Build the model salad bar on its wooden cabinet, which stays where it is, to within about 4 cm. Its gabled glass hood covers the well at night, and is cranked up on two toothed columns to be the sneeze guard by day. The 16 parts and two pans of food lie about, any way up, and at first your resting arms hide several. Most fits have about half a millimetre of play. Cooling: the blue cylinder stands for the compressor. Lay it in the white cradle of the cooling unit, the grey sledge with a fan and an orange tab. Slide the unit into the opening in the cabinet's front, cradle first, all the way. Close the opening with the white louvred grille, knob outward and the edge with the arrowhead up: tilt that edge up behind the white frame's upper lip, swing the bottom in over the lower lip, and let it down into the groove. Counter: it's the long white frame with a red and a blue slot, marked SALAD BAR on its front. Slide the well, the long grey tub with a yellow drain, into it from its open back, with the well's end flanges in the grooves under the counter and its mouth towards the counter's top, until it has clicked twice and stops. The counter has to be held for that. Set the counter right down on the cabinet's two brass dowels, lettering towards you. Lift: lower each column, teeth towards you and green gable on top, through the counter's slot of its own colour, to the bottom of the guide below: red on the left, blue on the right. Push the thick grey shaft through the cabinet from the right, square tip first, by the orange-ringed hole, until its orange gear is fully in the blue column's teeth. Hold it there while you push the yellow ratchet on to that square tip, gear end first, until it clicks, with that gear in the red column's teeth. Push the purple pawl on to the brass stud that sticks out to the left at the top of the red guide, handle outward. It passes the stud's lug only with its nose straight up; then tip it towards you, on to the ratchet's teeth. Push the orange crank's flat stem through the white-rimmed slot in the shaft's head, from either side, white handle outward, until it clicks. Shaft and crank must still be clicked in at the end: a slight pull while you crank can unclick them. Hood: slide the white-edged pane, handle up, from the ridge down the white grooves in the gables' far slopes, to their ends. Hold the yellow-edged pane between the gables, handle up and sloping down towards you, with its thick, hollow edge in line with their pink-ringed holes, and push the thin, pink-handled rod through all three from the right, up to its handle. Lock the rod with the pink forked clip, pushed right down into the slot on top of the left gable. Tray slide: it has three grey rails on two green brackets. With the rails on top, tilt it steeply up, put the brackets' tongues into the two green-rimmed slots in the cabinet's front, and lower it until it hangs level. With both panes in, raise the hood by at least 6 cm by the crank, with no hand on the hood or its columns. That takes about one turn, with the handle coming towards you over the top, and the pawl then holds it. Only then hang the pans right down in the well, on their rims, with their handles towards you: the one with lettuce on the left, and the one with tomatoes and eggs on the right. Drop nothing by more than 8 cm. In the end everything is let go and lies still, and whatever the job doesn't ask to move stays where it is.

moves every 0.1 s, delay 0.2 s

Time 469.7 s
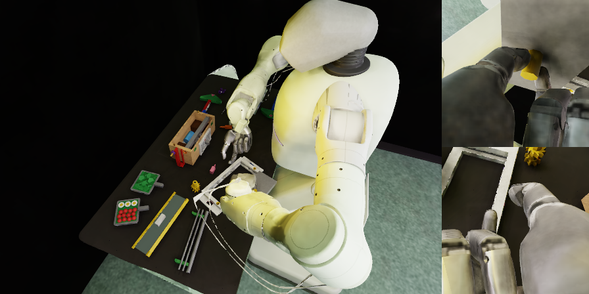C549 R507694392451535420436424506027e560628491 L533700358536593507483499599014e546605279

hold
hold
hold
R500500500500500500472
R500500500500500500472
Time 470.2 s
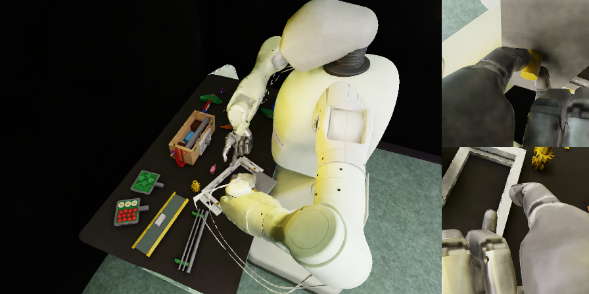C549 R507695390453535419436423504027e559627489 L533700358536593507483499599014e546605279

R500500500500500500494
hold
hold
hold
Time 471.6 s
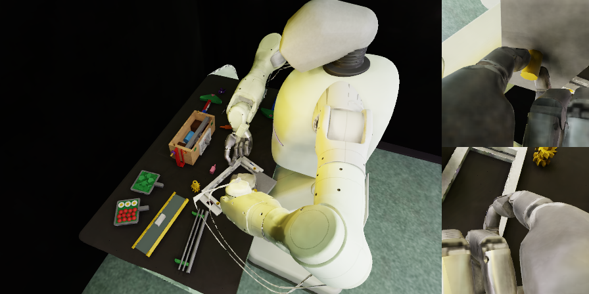C549 R507697390453535419436423504000e556624488 L533700358536593507483499599014e546605279

R499503500
R500503500
hold
hold
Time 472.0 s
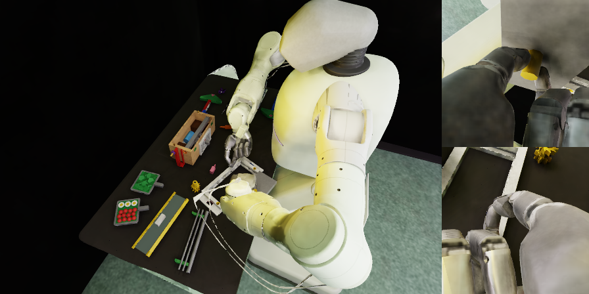C549 R507699390453535419436423504000e555622487 L533700358536593507483499599014e546605279

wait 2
R500502501
R500503501
R500503500
R500503500
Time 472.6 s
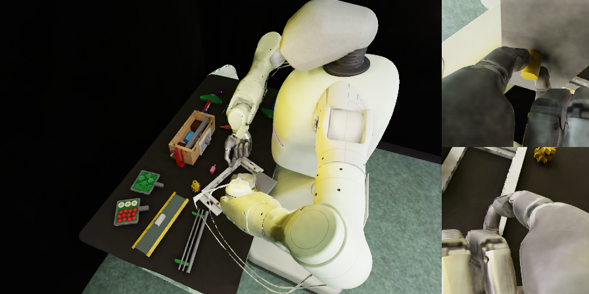C549 R507700391453535419436423504000e555622486 L533700358536593507483499599014e546605279

R501502500e496493497
R501502500e495492496
R499502500
R499503500
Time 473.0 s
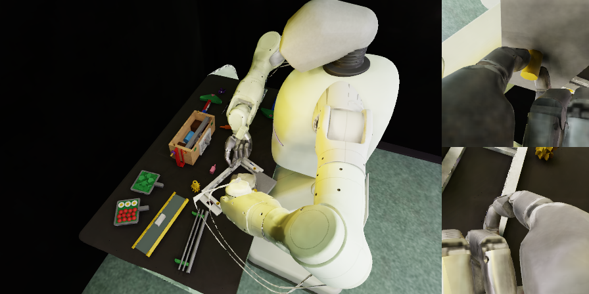C549 R508701391453535419436423504000e554621486 L533700358536593507483499599014e546605279

R500503500
R501504500
R500500500
hold
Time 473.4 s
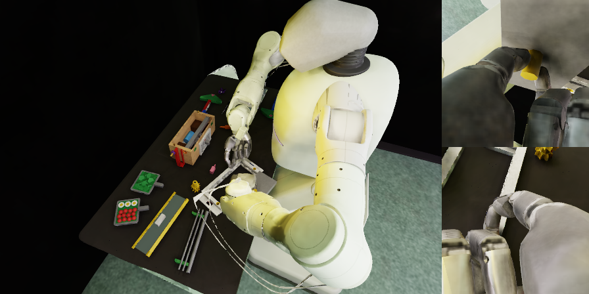C549 R507701390453534419436423504000e553621485 L533700358536593507483499599014e546605279

hold
hold
hold
R500502500
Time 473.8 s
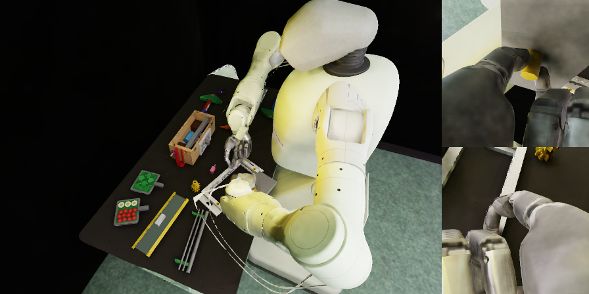C549 R507701390453535419436423504000e553621485 L533700358536593507483499599014e546605279

R500503500
R500502500
R500502500
R501502501
R501502501
R501502501
R501502501
R501502501
R501502501
R501501501
R501500501
R501500501
hold
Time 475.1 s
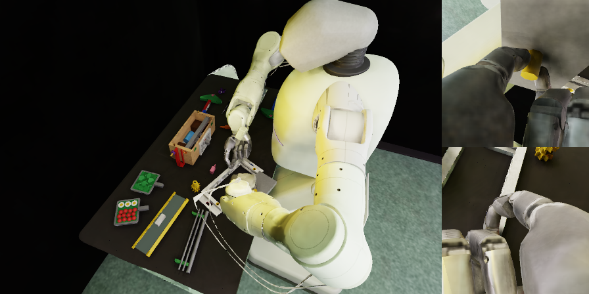C549 R507701390453535419436423504000e553621485 L533700358536593507483499599014e546605279

hold
hold
R500501500
R500502500
hold
hold
hold
hold
R500500500
R500499500
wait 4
L499502500
L498504500
L498505500
L498504500
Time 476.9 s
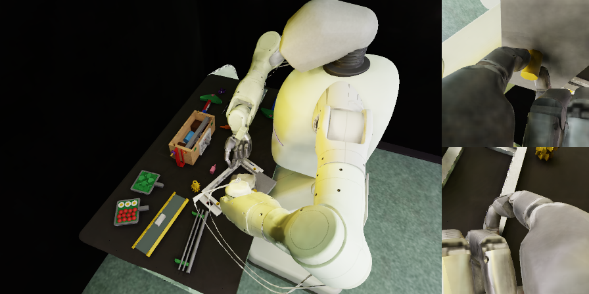C549 R507701390453535419436423504000e553621485 L533700358536593507483499599014e547606279

L498503501
L498503501
L499503500
L499502501501500501490
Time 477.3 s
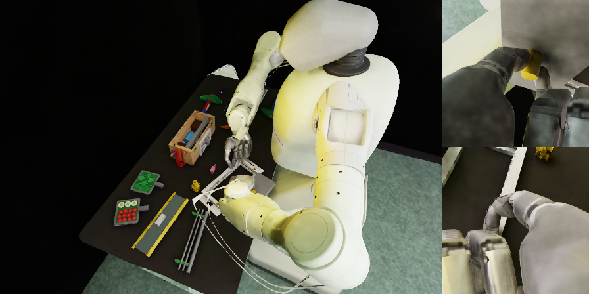C549 R507701390453535419436423504000e553621485 L532702358536593507483499599014e547608279

L498502501
L498503501
L498503502
L498502502
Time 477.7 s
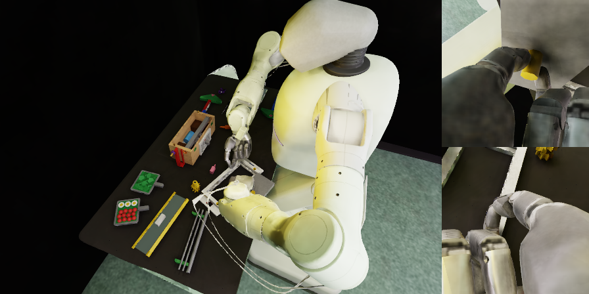C549 R507701390453535419436423504000e553621485 L532703358535593508483498598014e547610279

L498502502
L497503502
L498502502
hold
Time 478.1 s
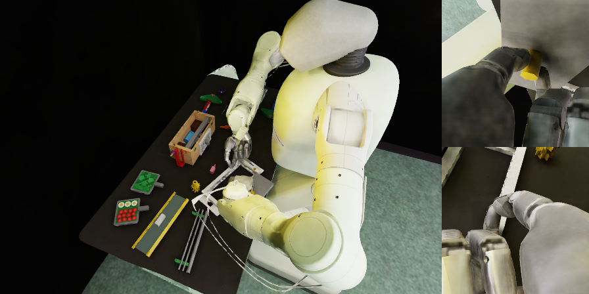C549 R507701390453535419436423504000e553621485 L531704359535593508483498598014e548612279

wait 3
L500501500
L500503500
L500503500
L500503499
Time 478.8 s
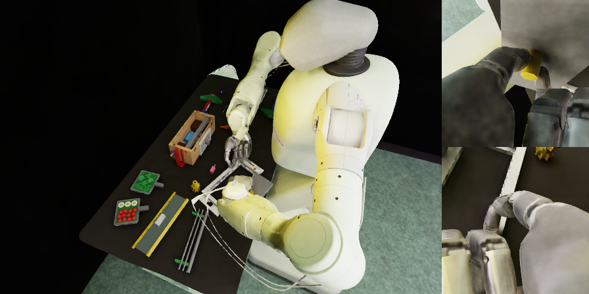C549 R507701390453535419436423504000e553621485 L531705359535593508483498598014e548613279

L500503499
L500500500
hold
hold
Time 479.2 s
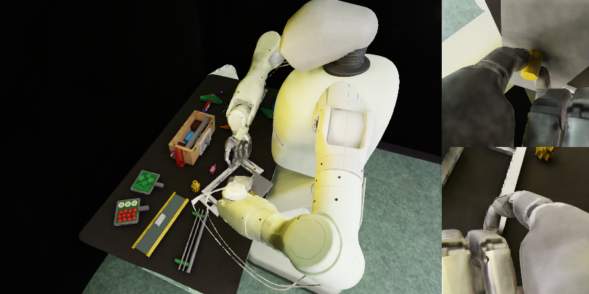C549 R507701390453535419436423504000e553621485 L531705359535593508483498599014e548614280

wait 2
L501501501
L502501502
L502501502
L500500500
L500500500
